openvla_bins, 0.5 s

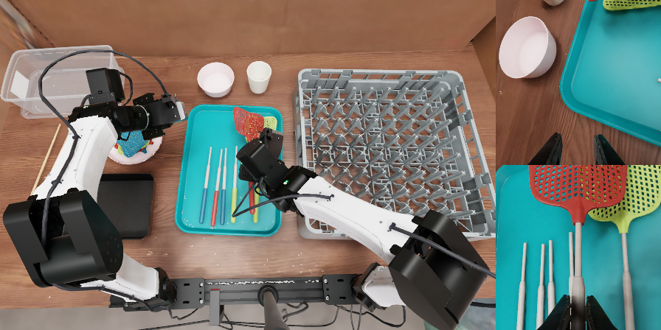R 10 -12 734, -27 -27 93, 92 20 32, 8. L -198 -132 724, 48 -21 85, 25 96 10, 23. Camera 793, -1 -33 -94

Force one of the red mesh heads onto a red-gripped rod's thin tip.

118 139 150 149 187 111 0 84 123 144 76 92 91 59
